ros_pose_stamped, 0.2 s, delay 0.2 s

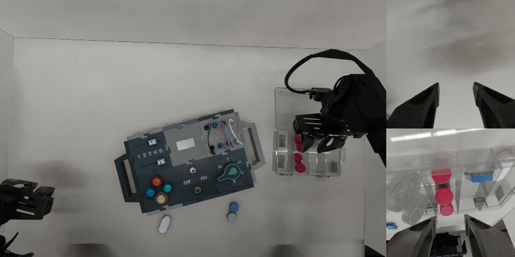R 382 -329 82, -62 -6 -78, -6 -99 12, 36. L 280 379 113, 0 1 -100, 26 97 1, 39. Camera 420 9 631, 3 -2 -100, 1 -100 2
right_pose: {position: {x: 0.3817, y: -0.3294, z: 0.0820}, orientation: {x: 0.942, y: -0.049, z: -0.329, w: 0.047}}
right_gripper: {position: 0.0356}
left_pose: {position: {x: 0.2803, y: 0.3792, z: 0.1131}, orientation: {x: -0.129, y: -0.992, z: -0.005, w: 0.001}}
left_gripper: {position: 0.0394}

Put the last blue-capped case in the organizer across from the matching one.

right_pose: {position: {x: 0.3332, y: -0.3071, z: 0.1095}, orientation: {x: 0.953, y: -0.086, z: -0.233, w: 0.171}}
right_gripper: {position: 0.0500}
left_pose: {position: {x: 0.2802, y: 0.3791, z: 0.1130}, orientation: {x: -0.129, y: -0.992, z: -0.004, w: 0.001}}
left_gripper: {position: 0.0397}
